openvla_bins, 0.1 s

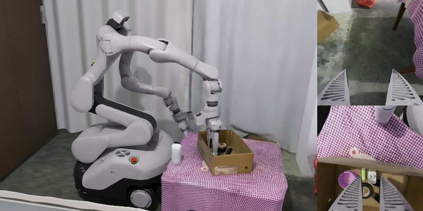R 287 222 1721, 7 94 32, -28 -29 91, 49. L 246 248 2300, 49 85 19, -25 35 -90, 119. Base. Camera 878, 0 -94 -34

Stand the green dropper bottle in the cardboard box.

128 122 132 130 127 129 108 128 128 128 128 128 128 252 128 128 128
